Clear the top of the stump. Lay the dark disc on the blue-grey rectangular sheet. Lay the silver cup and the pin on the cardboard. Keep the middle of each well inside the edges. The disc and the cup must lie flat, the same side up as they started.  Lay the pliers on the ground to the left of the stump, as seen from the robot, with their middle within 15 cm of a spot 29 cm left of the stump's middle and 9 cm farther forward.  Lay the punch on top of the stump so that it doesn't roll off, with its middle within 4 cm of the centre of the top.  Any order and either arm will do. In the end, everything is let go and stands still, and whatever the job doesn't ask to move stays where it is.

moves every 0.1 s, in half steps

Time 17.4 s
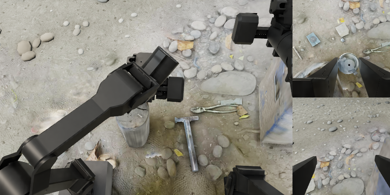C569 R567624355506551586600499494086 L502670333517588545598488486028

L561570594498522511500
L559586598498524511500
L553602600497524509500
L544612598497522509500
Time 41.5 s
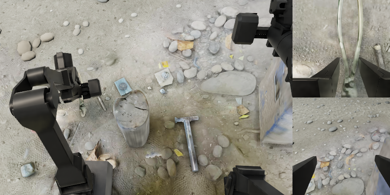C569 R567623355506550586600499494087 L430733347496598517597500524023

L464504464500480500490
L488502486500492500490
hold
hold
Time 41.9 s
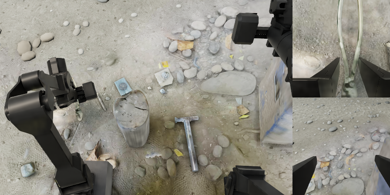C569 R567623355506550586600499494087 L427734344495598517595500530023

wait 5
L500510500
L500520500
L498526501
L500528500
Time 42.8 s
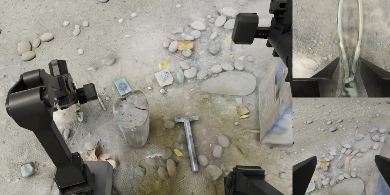C569 R567623355506550586600499494087 L427737344494598517595500530023

L500528500
L500526500
L499516503
L503512501
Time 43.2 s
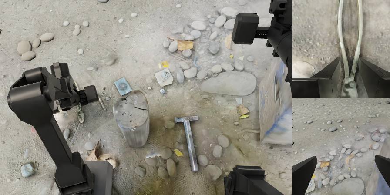C569 R567623355506550586600499494087 L427741344494598518595500530023

L500512500
L500512500
L500510500
L500500500500500500490
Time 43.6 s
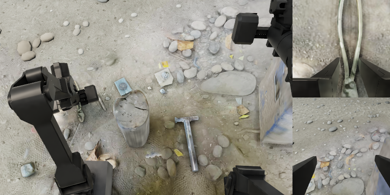C569 R567623355506550586600499494087 L426742345494598518595500530023

L500500500500500500490
L498490508
L500494500
hold
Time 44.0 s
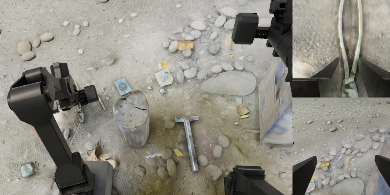C569 R567623355506550586600499494087 L427741344495598518595500531023

hold
hold
L501498502500500500520
L500500500500500500520
L500500500500500500519
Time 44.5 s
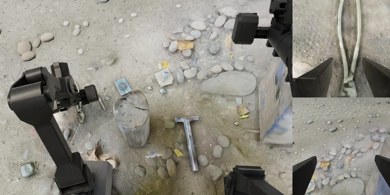C569 R567623355506550586600499494087 L427741345495598518595500530043

hold
L500494500
L500490500
L500482500
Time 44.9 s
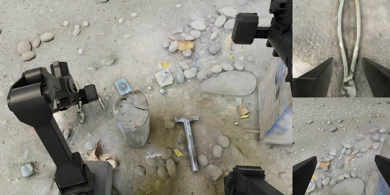C569 R567623355506550586600499494087 L427740345495598518595500530042

L500480500
L501478497
L499476498
L500476500
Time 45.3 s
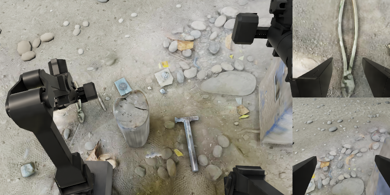C569 R567623355506550586600499494087 L427735345495598518595500530042

L500476500
L500486500
L500496500
hold
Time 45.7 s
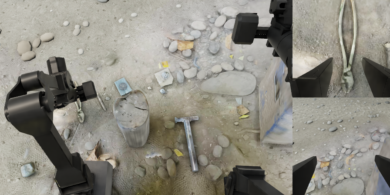C569 R567623355506550586600499494087 L427733344495598518595500530042

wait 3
L508500502499498498500
L536506507493492493500
L569510514485486488500
L594514514479480487500
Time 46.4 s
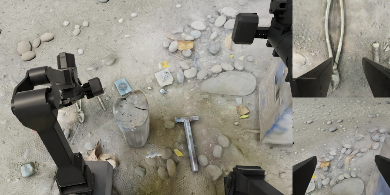C569 R567623355506550586600499494087 L435734346498599511593498537042

L598514509477478491500
L586510502479480495500
L557506498486486497500
L523504499494494499500
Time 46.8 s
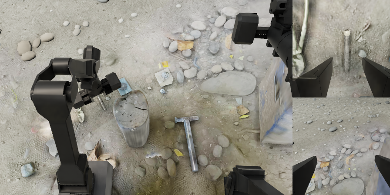C569 R567623355506550586600499494087 L450736347500600499588500548042

hold
hold
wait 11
L500508500500500500484
L500516500500500500484
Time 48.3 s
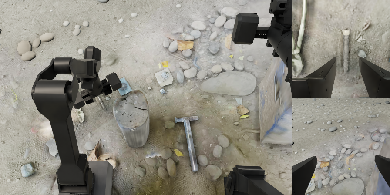C569 R567623355506550586600499494087 L450737347500600499588501548025

L500522500500500500493
L500522500500500500507
L500522500
L499520498
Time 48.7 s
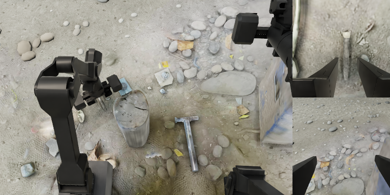C569 R567623355506550586600499494087 L450741347500600499588500548026

L500512500
L499510498
L500512500
L500510500
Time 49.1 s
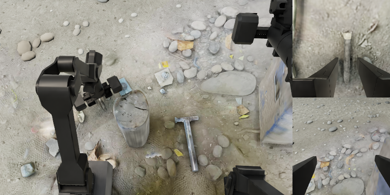C569 R567623355506550586600499494087 L450743347500600499588500548026

L500508500
L500502500500500500479
L500500500500500500479
L502500499500500500493
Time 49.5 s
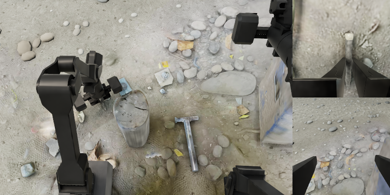C569 R567623355506550586600499494087 L450744347500600499588500548007

hold
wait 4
L500496500
L500490500
L498480501
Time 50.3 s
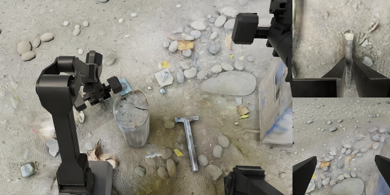C569 R567623355506550586600499494087 L450743346500600499588501548007

L500476500
L501474502
L501472502
L499482503
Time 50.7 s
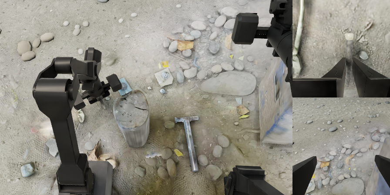C569 R567623355506550586600499494087 L450738346500600498588501548007

L501494502
L501498504
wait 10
L501492502500504500500
L510470508502514499500
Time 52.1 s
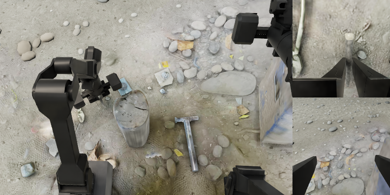C569 R567623355506550586600499494087 L450736347500600499589500546007

L522440514504526499500
L534412518506540498500
L543386514508550497500
L551366504511556498500
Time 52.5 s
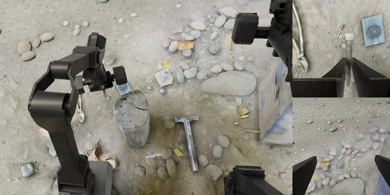C569 R567623355506550586600499494087 L457718351502600503598497519007

L553352489512562499500
L550344471513566501500
L545344453513566501500
L540352437512564499500
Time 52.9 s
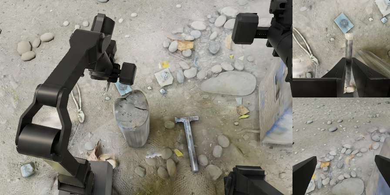C569 R567623355506550586600499494087 L467687345506599510597497474007

L531366428510560501500
L521382423511554502500
L512406429510544501500
L505432443507534500500
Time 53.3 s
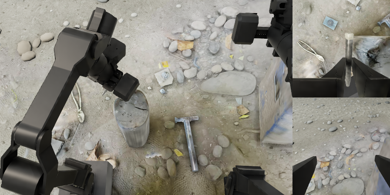C569 R567623355506550586600499494087 L472665332511598514582499443007

L503462464506520501500
L500484486503508501500
L499496498
hold
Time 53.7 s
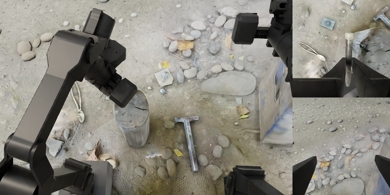C569 R567623355506550586600499494087 L472661329512598514578500438007

hold
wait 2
L507502493497500502500
L515506483493500504500
L520506479493500504500
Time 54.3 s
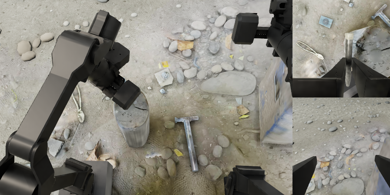C569 R567623355506550586600499494087 L474662326510599512578500437007

L519504482494500506500
L518506483493500507500
L519508482492500506500
L518506481493500504500
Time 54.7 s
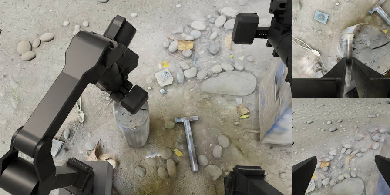C569 R567623355506550586600499494087 L477663323506600507578500437007

L518506481493500504500
L518508483494500506500
L519510482492500506500
L518510483492500506500
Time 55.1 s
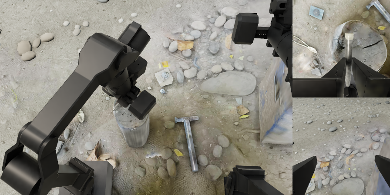C569 R567623355506550586600499494087 L481664319502600502578500437007

L517510482493500504500
L518512483495500503500
L518514483
L514520486
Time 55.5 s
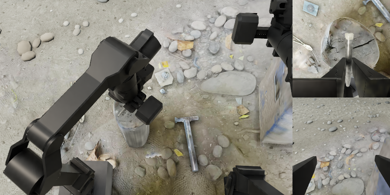C569 R567623355506550586600499494087 L485667316500600499578500437007

L514522488
L509516492
L505512497
L502510499
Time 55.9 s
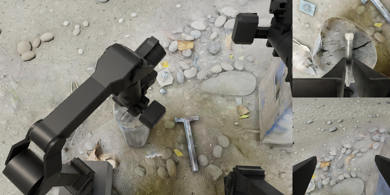C569 R567623355506550586600499494087 L486670315500600499578500437007

L502508499
L500506500
hold
L499502498498500501516
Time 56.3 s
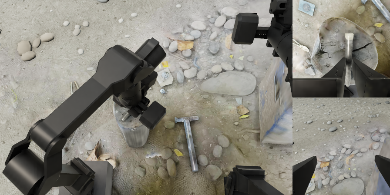C569 R567623355506550586600499494087 L486671315500600499578500437009

L500500500500500500516
L500500500500500500511
hold
L500496500
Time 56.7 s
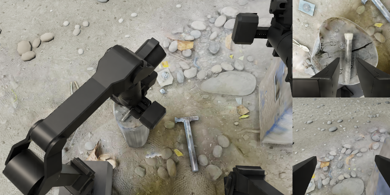C569 R567623355506550586600499494087 L486671315500600499578500437022

L500492500
L499482498505500497500
L500474500508500494500
L501470502512500492540
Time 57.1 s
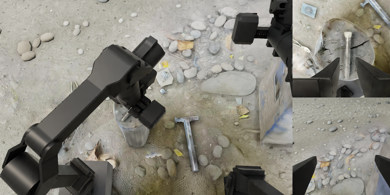C569 R567623355506550586600499494087 L486667315502600503578500437029

L501468502511500491540
L501468502511500491540
L498470501511500491528
L500472500511500491515
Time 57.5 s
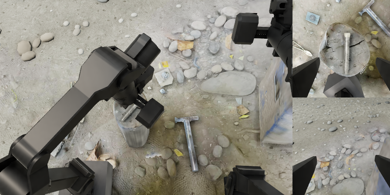C569 R567623355506550586600499494087 L486661315508599510578500437083

L502470499512500489500
L501480502508500494500
L501492502
hold
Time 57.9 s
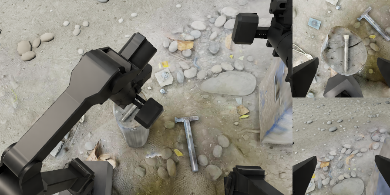C569 R567623355506550586600499494087 L487658315512598514578500437085

hold
hold
hold
hold
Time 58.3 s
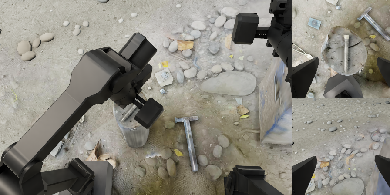C569 R567623355506550586600499494087 L487658315512598514578500437085

hold
hold
hold
hold
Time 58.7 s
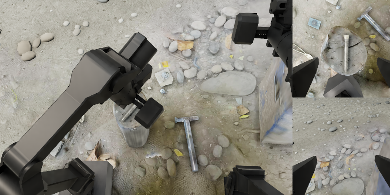C569 R567623355506550586600499494087 L487658315512598514578500437085

hold
hold
hold
hold
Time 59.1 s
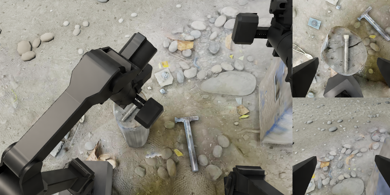C569 R567623355506550586600499494087 L487658315512598514578500437085

done
